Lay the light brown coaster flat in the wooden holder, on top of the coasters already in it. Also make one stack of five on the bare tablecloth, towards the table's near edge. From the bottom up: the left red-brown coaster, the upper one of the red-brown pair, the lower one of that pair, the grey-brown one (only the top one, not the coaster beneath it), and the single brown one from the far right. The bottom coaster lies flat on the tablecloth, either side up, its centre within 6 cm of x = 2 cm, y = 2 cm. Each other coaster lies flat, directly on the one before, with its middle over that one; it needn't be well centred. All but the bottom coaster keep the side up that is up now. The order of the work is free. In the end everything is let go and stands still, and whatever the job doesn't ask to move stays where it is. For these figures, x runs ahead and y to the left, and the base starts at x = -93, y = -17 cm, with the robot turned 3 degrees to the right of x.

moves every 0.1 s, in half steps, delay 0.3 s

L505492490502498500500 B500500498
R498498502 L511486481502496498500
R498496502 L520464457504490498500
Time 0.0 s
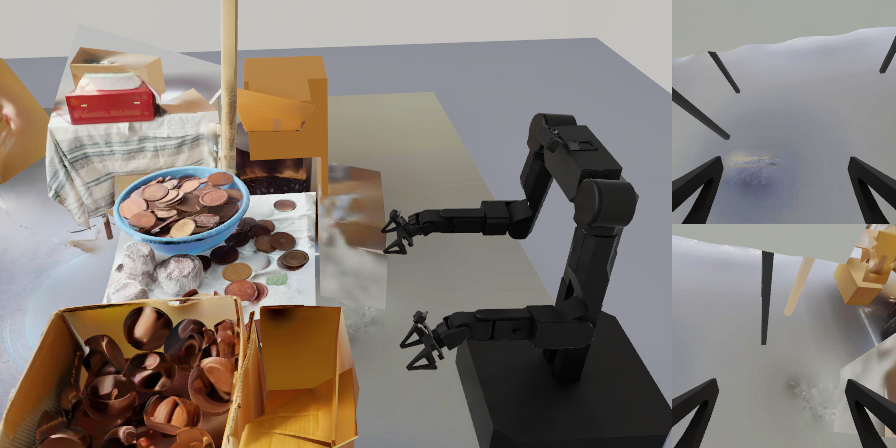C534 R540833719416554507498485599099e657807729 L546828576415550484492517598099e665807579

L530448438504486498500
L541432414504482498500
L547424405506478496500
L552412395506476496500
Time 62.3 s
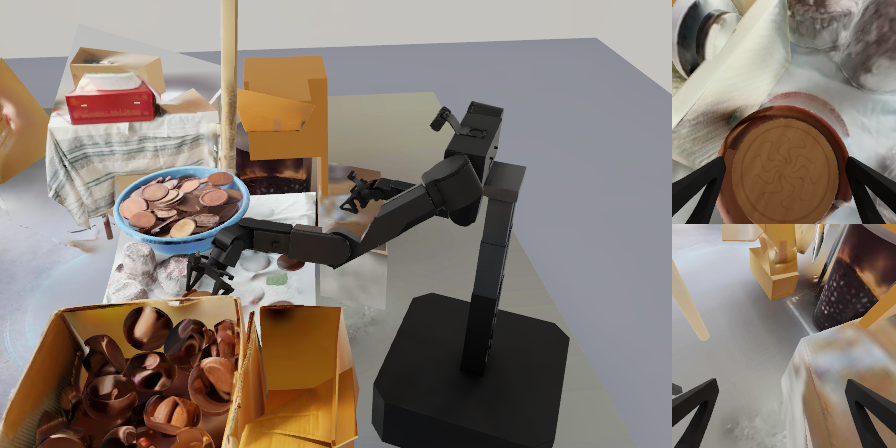C534 R508833789427555542541485590099e618807748 L405788592452571448426499567095e499758608

L499452496
L497424497
L500412511497500508500
L505412528497500510500
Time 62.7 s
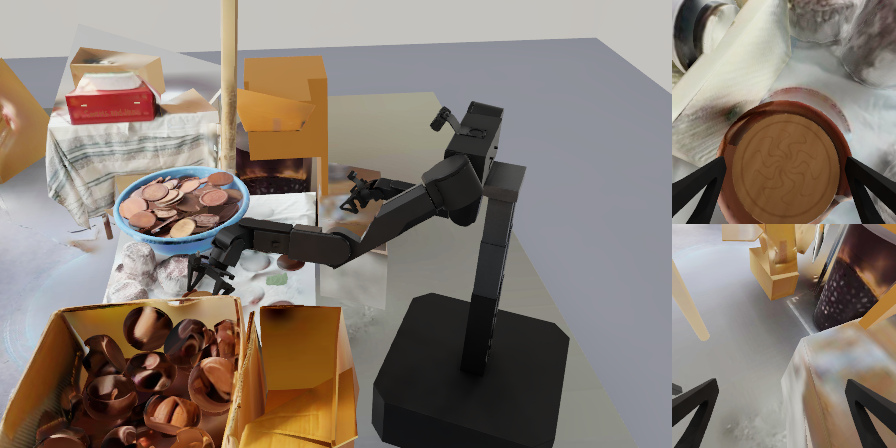C534 R508833789427555542541485590099e618807748 L406789593455574449426501567094e499758608

L506430543497504510500
L506446536497504510500
L505462522499504507500
L503472512
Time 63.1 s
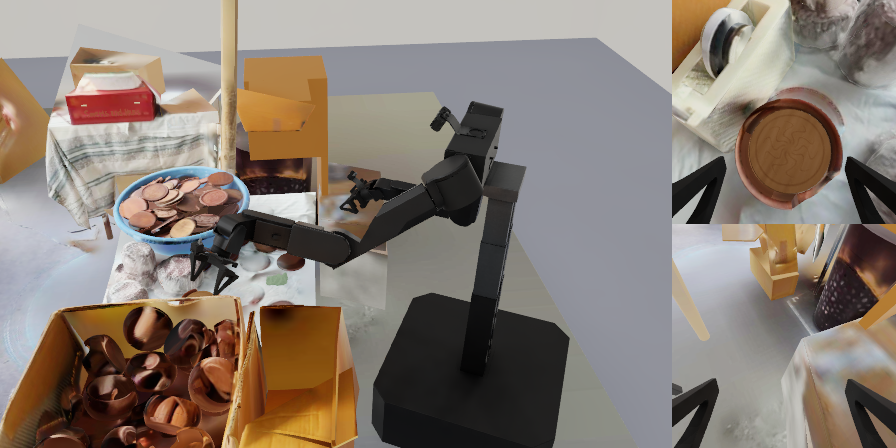C534 R508833789427555542541485590099e618807748 L409778597456573448425501566094e499756606

L501480502
L499486496
L500488494
L500488494
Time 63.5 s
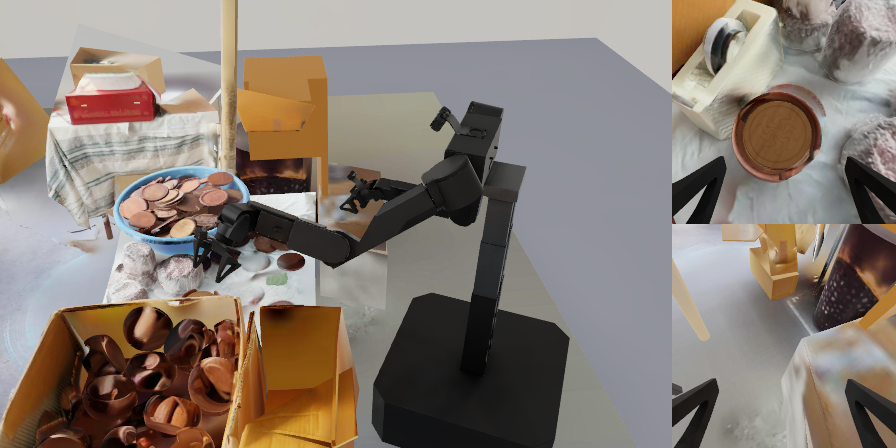C534 R508833789427555542541485590099e618807748 L410775602454573449426500567094e499756606

L500488494
L498486494
L498488494
L499494498
L500494500
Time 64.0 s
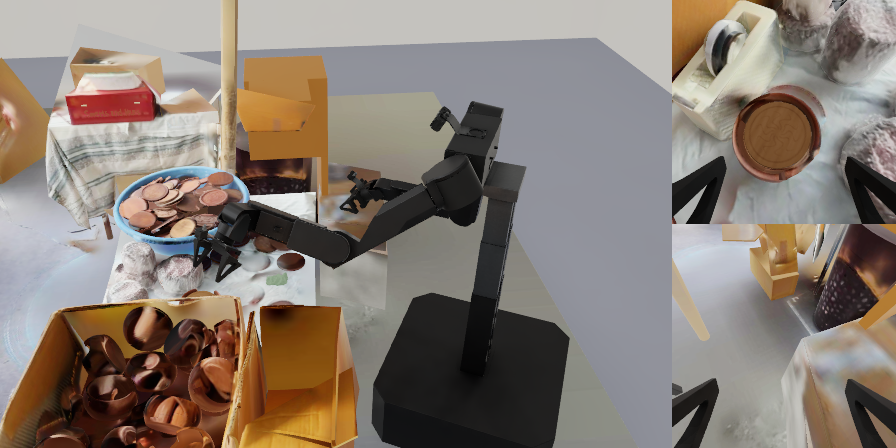C534 R508833789427555542541485590099e618807748 L410774601453572449426499567094e499756606

L500496500
hold
hold
hold
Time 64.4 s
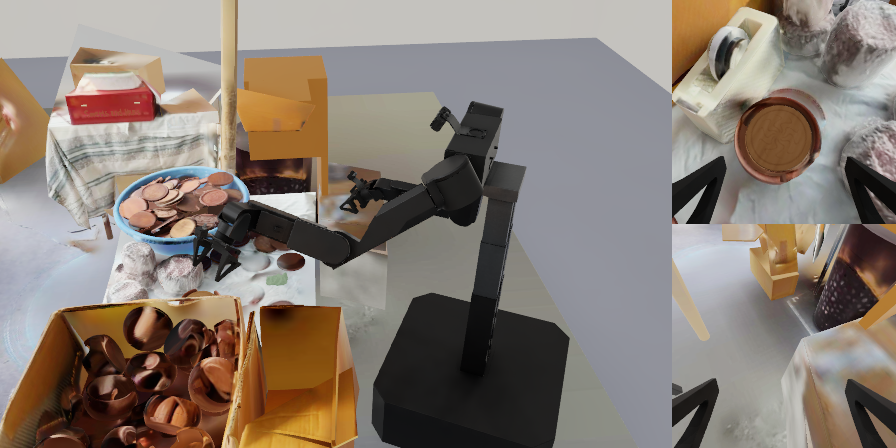C534 R508833789427555542541485590099e618807748 L410773601452571449426499568094e499756606

hold
hold
hold
hold
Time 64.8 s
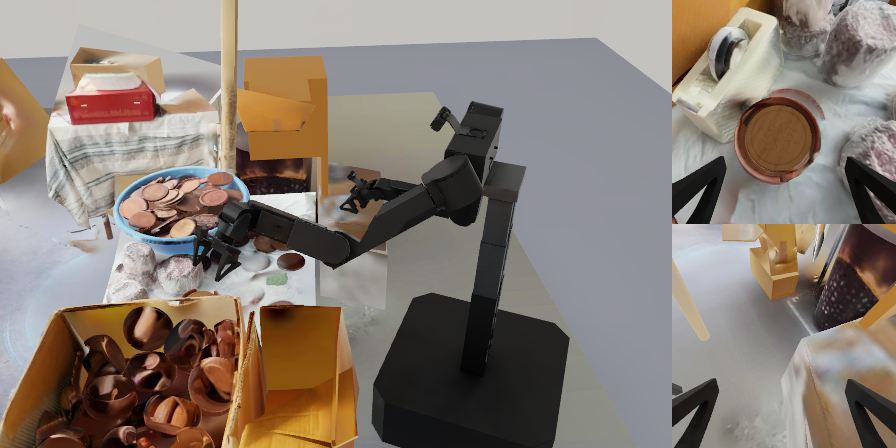C534 R508833789427555542541485590099e618807748 L410773601452571449426499568094e499756606

hold
hold
hold
hold
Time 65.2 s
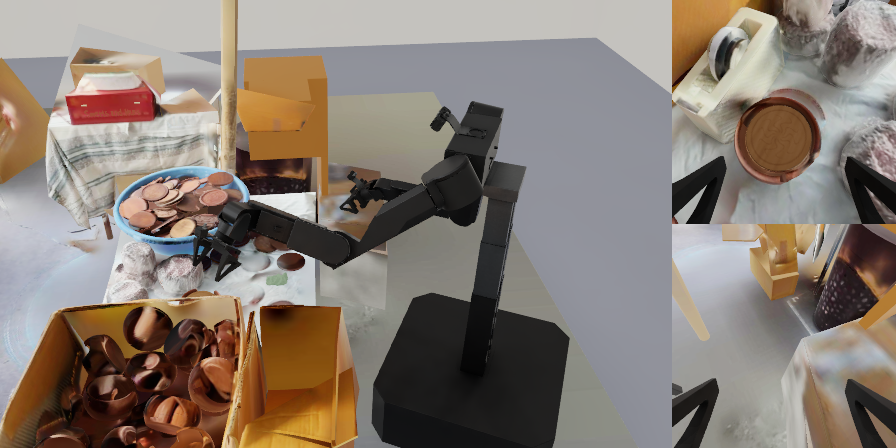C534 R508833789427555542541485590099e618807748 L410773601452571449426499568094e499756605

hold
hold
hold
hold
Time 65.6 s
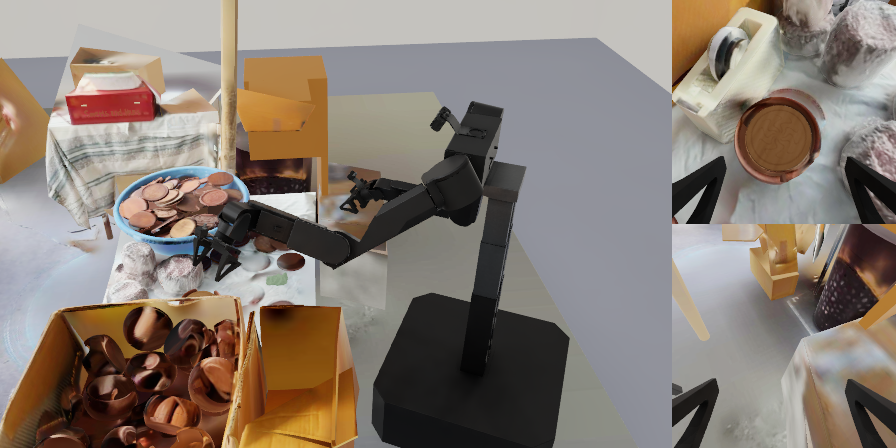C534 R508833789427555542541485590099e618807748 L410773601452571449426499568094e499756605

done
